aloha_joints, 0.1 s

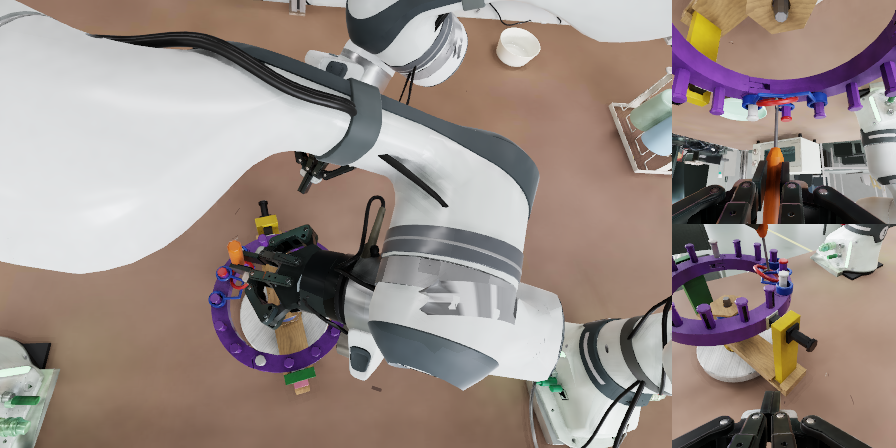R joints 15 30 31 -109 38 119 -125, 302 -7 154, -61 43 -66, 57 82 1, 3. L joints -57 43 -44 -82 40 53 11, 131 76 250, 33 80 -50, -92 39 1, 16. Camera -3 7 706, 38 -11 -92, -4 -99 10
[-0.993, 0.745, -0.762, -1.432, 0.696, 0.922, 0.184, 0.18, 0.270, 0.517, 0.538, -1.903, 0.661, 2.079, -2.178, 0.03]

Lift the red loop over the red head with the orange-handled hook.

[-0.990, 0.736, -0.766, -1.441, 0.693, 0.923, 0.182, 0.00, 0.270, 0.517, 0.538, -1.903, 0.661, 2.079, -2.178, 0.03]
